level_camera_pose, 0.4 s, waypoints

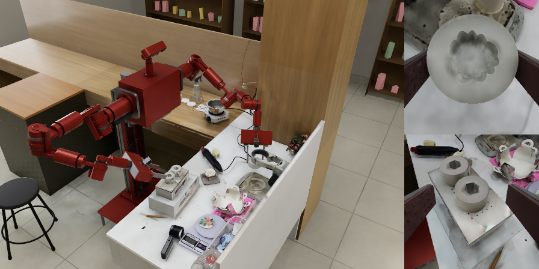R -194 1077 1271, 69 59 42, 51 1 -86, 70. L 281 1197 1498, -5 85 -52, -100 0 8, 72. Camera 1299, 0 56 83, 100 0 0
R452769568569559542551501414070 L570799624495585448400500508072

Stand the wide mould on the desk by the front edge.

L569793627480585451407500537061
